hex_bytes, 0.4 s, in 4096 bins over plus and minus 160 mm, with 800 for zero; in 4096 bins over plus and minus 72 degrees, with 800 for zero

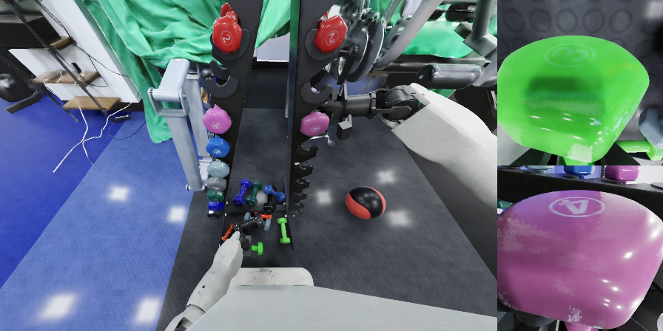R 187 294 412, -92 30 26, -31 -95 -2, 32. L 7 1045 130, 25 97 -3, 5 2 100, 28. Base. Camera 1161, 0 82 57, 100 0 0

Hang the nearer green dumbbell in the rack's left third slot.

7F67FF800800800800FFF81B7DD8057FE8017F8FFF800800800
